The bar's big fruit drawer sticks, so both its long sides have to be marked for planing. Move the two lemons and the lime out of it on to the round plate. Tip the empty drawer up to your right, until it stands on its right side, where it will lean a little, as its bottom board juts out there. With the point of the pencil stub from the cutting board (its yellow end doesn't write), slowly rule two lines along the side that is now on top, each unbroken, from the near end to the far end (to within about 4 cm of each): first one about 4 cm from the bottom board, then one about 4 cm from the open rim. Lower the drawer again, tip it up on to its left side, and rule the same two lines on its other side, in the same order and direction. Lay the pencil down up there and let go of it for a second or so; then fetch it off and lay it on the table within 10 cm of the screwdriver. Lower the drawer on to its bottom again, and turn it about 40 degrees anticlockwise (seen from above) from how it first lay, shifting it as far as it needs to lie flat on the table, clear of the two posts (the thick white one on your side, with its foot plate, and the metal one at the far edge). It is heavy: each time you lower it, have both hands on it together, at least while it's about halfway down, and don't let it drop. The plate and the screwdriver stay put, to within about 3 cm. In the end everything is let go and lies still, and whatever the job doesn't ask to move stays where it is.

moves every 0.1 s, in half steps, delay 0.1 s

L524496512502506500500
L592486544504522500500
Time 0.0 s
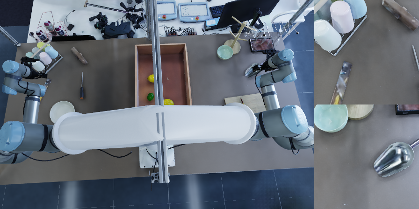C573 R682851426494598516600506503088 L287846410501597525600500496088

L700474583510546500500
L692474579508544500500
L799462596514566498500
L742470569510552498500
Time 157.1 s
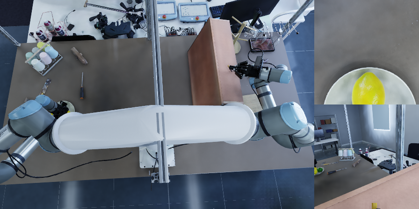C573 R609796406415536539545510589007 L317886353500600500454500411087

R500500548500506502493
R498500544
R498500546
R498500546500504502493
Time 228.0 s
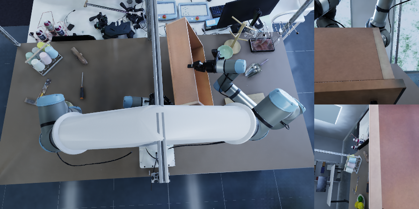C573 R544797407414545524547588505016 L527820348597524500500500400000

R454520496500500486490 L466518500
R454520496500500486490 L464516500
R454520496500500486490 L464516500
R454520496500500486490 L464516500
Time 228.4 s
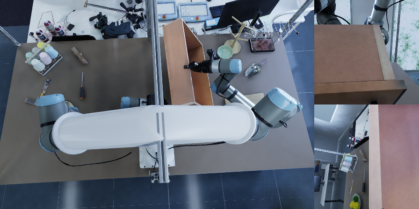C573 R538799406416549524552585505016 L522823347597525500500500400000

R460518496500500488490 L470512500
R462518496500500488490 L470512500
R460520496500500488490 L470514500
R458520496500500488490 L468514500
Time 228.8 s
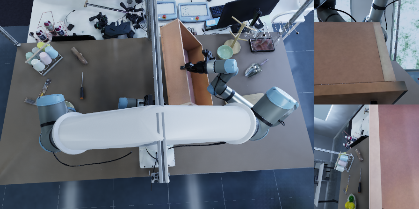C573 R532801406419554524556582506016 L518826347597525500500500400000

R456522496500500488490 L466516500
R456522496500500488490 L466516500
R456522498498500488490 L466518500
R454524498498500486490 L466518500
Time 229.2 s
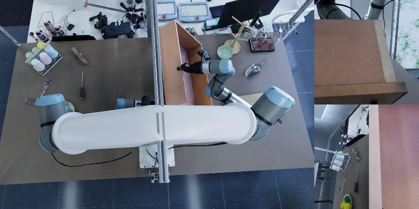C573 R528803405421557524560580506016 L514829346597525500500500400000

R462520498500500488490 L472514502
R462518500500502488490 L472516502
R462516500502502490490 L472518502
R458516498502500490490 L470522502
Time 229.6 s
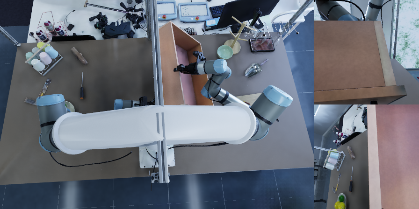C573 R523806404425562524565576505016 L510831346597524500500500400000

R456518498502500490490 L468524500
R454518498502500488490 L468524500
R454520498502500488490 L466524500
R454518498502500488490 L468524500
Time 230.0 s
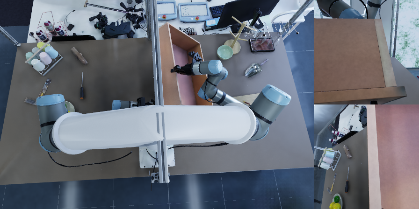C573 R518809404428565524568573506016 L506835346597525500500500400000

R462516498502500490490 L472518500
R462516498502500490490 L474520500
R462516498502500490490 L474520500
R460518498502500490490 L474524500
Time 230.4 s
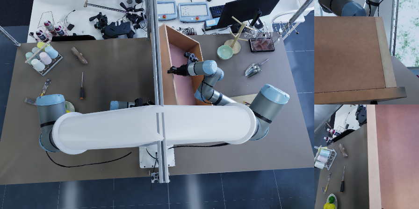C573 R513811404431568525571570506016 L503838346597525500500500400000

R458520498502500490490 L472526500
R456522498502500488490 L472526500
R454522498502500488490 L470528500
R454522498502500488490 L470528500
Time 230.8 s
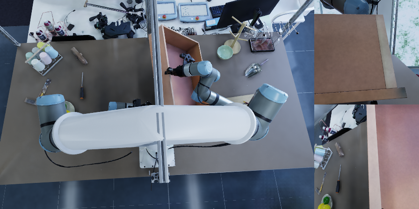C573 R509814403434571525574567506016 L500841345597525500500500400000

R462518498502500490490 L476522500
R462520498502500490490 L476522500
R462520498502500490490 L478524500
R460522498502498490490 L476526500
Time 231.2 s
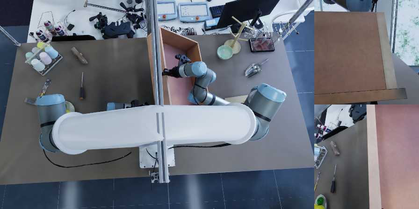C573 R505817403438574526578563506016 L496845345597525500500500400000

R458524498502498490490 L476528498
R458526498502498490490 L476528498
R458526498502500488490 L474530498
R458526498502500488490 L474528498
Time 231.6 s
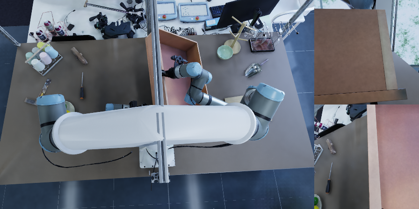C573 R500820403441577526580559507016 L493849345597525500500500400000

R464522498500500490490 L480524500
R464522498500500490490 L480524500
R464524498500500490490 L480524498
R462526498502500490490 L480528498
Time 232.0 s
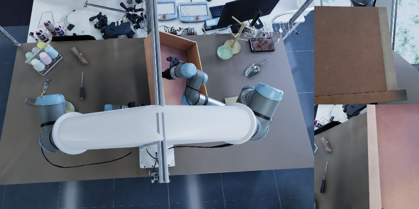C573 R496823402445580526583555507016 L490853345597525500500500400000

R462528498502500490490 L478530498
R462530498502500490490 L478530498
R460530498502500488490 L478530498
R460530498502500488490 L478530498
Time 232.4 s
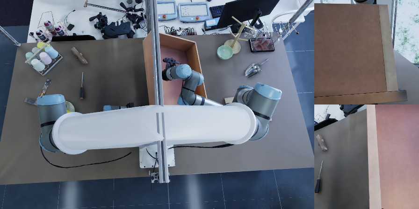C573 R491828402449582526586551507016 L487858344597525500500500400000

R466524498502500490490 L482524498
R468524498502500490490 L480524498
R468524498500498492490 L480526498
R468526498500498490490 L478528498
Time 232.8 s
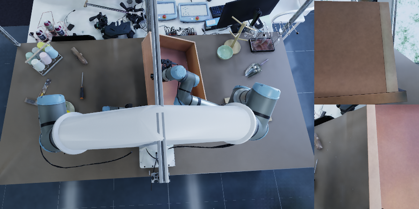C573 R488831402453584527588547507016 L485862344597525500500500400000

R466528498500498490490 L476532498
R466528498502500490490 L476534498
R472522498502500492490 L480526498
R474522498502500492490 L480526498
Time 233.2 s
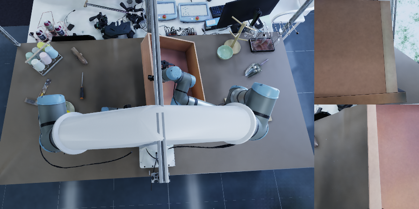C573 R484835401457586527590542508016 L481866344597525500500500400001

R474522498502500492490 L480528498
R474522498502500492490 L478532498
R472524498500500492490 L476536498
R476518498500500494490 L480532500
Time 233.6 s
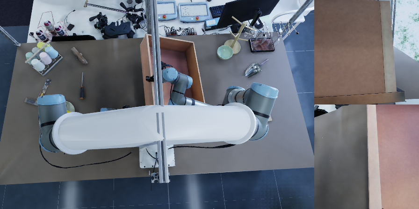C573 R482838401460587527592539508016 L479869344597524500500500400001

R478516500500500494490 L472528500
R480514500 L466522500
R480514500502500496490 L460520500
R480514500502500496490 L456518502
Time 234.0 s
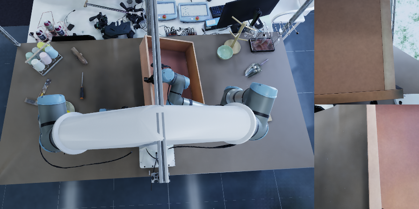C573 R480841401463589527593537508016 L476873343597524500500500400001

R480514500502500494490 L454516502
R480514500 L452516504
R480514502502500494490 L452516502
R480512502 L454514502
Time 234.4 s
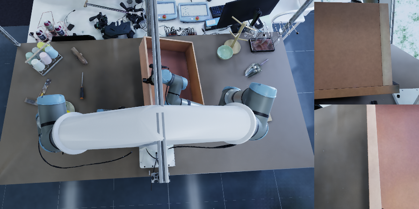C573 R478844400465590528594534508016 L470875343597524500500500400001

R478516502502500494490 L454512502
R476522502502500492490 L454508502
R472526502502500490490 L454504504
R470530502502500490490 L452502504
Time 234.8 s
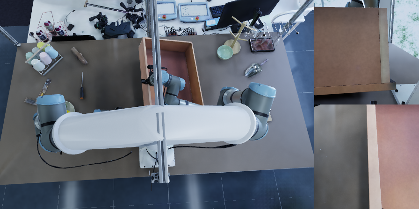C573 R476847400468591528595531508016 L465876343597524500500500400001

R470532502502500490490 L452502504
R470532502502500490490 L450502502
R470532502502500490490 L450500502
R470532502502500488490 L450500502
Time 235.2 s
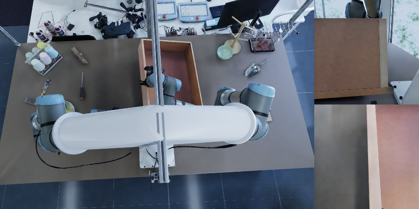C573 R473852400472592528596526508016 L460876343597524500500500400001

R470534502502500488490 L454498502
R470534502502500488490 L460494502
R472534502502498490490 L464490502
R472534502502498490490 L466486502
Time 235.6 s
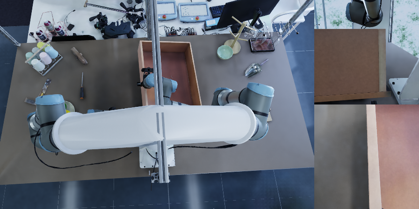C573 R471857399478593528597521508016 L454876343597524500500500400001

R472534502502498490490 L468484502
R472534502502500490490 L468484504
R472536502504500488490 L468484504
R472534502504500488490 L468484502
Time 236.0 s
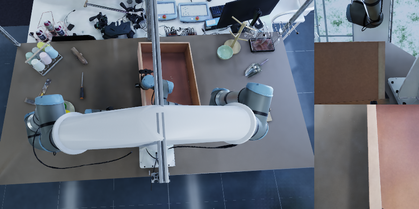C573 R468863399483594528598516509016 L450874343597524500500500400001

R474534502504500490490 L472476502
R474532502502500490490 L476468502
R476530502502500490490 L480460502
R476530502502500492490 L484458502
